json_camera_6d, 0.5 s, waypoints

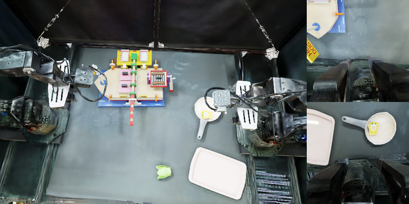R 267 41 697, -17 33 93, 5 -94 34, 47. L -271 -23 697, 15 34 93, 5 93 -35, 28. Camera 899, 0 -35 -94
{"right": {"position": [0.267, 0.041, 0.697], "rotation": [-0.985, -0.105, -0.139, 0.052, -0.938, 0.344], "gripper": 0.047}, "left": {"position": [-0.271, -0.023, 0.697], "rotation": [0.987, -0.102, -0.121, 0.053, 0.934, -0.352], "gripper": 0.028}}

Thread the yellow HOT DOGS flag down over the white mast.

{"right": {"position": [0.266, 0.040, 0.698], "rotation": [-0.985, -0.104, -0.137, 0.052, -0.938, 0.341], "gripper": 0.047}, "left": {"position": [-0.281, 0.006, 0.704], "rotation": [0.988, -0.027, -0.151, -0.028, 0.934, -0.355], "gripper": 0.028}}
